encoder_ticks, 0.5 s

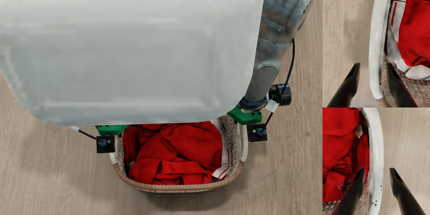R joints -38 -7 33 42 22 -23 16, 92 -84 144, 27 2 -96, 7 -100 0, 28. L joints -37 10 -30 54 -38 13 6, 56 199 151, 20 8 -98, 11 -99 -6, 28. Camera 338 28 966, -35 -1 -94, -2 100 0
1618,1973,2427,2531,2299,1782,2230,28,1627,2159,1705,2658,1616,2195,2115,28

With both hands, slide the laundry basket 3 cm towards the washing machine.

1602,1986,2421,2572,2304,1789,2210,0,1594,2139,1708,2736,1613,2171,2084,0
